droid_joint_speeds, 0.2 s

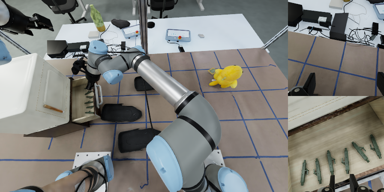R joints 127 -47 53 -108 -58 -45, 501 345 241, -17 53 -83, 98 -3 -22, 24. L joints -70 -88 -83 -57 86 4, 645 439 527, 66 16 -74, 23 -97 0, 88. Camera 181 -22 798, 41 4 -91, -2 -100 -5

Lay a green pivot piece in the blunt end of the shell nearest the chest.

[0.12, 0.17, -0.35, 0.18, -0.25, -0.48, 0.73, 0.00, 0.00, 0.00, 0.00, 0.00, 0.00, 0.00]
